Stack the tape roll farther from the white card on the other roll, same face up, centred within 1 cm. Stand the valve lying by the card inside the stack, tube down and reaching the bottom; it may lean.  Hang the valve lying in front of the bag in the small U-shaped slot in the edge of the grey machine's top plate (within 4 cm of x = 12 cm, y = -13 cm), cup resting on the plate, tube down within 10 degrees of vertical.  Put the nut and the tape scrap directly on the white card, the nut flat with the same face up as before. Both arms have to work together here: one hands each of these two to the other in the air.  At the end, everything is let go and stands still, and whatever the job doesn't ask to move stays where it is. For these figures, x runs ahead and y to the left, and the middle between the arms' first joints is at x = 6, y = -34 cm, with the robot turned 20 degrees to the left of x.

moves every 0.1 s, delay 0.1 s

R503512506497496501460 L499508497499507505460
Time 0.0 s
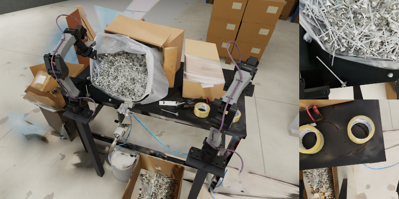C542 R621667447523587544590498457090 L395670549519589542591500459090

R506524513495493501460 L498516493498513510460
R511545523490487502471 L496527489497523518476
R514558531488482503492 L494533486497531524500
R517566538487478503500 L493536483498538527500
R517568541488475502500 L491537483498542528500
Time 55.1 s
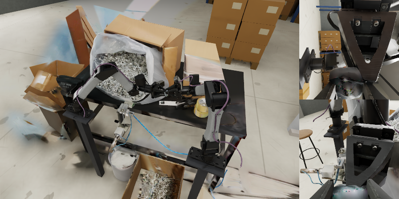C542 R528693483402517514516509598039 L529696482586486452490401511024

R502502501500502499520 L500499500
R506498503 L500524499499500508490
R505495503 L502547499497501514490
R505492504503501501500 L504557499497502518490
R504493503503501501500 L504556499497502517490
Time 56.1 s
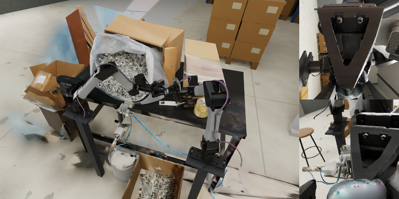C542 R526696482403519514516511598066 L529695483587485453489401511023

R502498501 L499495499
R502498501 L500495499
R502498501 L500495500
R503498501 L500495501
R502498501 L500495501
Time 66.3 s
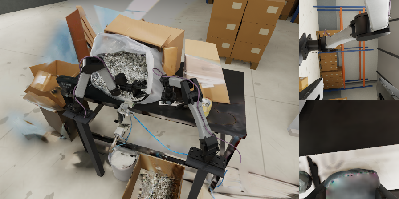C542 R537743507505599515598498481038 L497691480587484452488401511052

R500499501500500500519
R500499501500500500513
hold
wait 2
R499487500
R499476499
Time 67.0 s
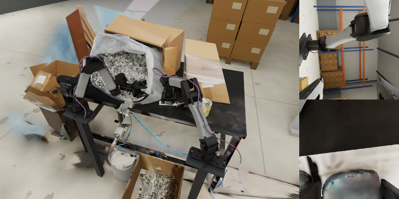C542 R537743506505599515598498481055 L497691480587484452488401511052

R498462496
R497451492
R496438484
R495424480503501502500
R494425482504501502500
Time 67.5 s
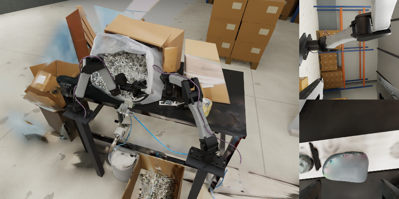C542 R538737505507599512598495481055 L497691480587484452488401511052

R493434485505500502500
R494456489503500502500
R497475490
R498483493
R497483496502501501500
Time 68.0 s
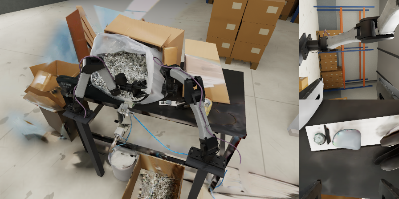C542 R537720501506599513598497482055 L497691480587484452488401511052

R496483498503501501500
R496483498503501502500
R495483500504501502500
R496484501504501502500
R497489501503500501500
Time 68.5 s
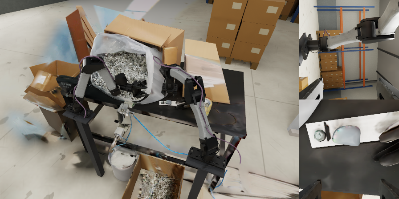C542 R536718499506599514598497481055 L498691480587485452488401511052

R499495501
hold
R501503500
R501503500
R501503500
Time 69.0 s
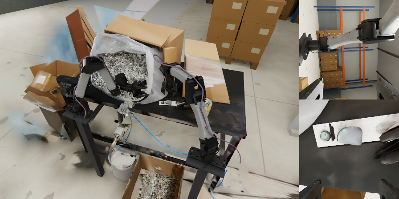C542 R536715500505599516598498481055 L498691480587485452488401511052

R501503500
R501503500
R501503500
R500503500
R500502500
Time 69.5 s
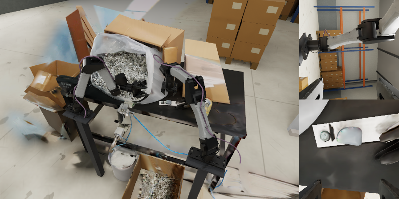C542 R536715500505599516598498481055 L498691480587485452488401511052

R500503500
R500502500
R500502500
R500502500
R500502500
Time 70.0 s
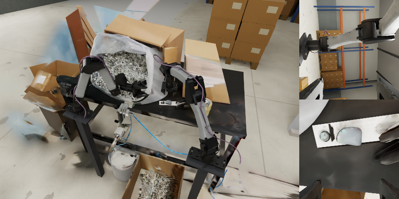C542 R536715500505599516598498481055 L498691480587485452488401511052

R500502500
R500502500
R500502500
R500502500
R500502500
R500502500
done
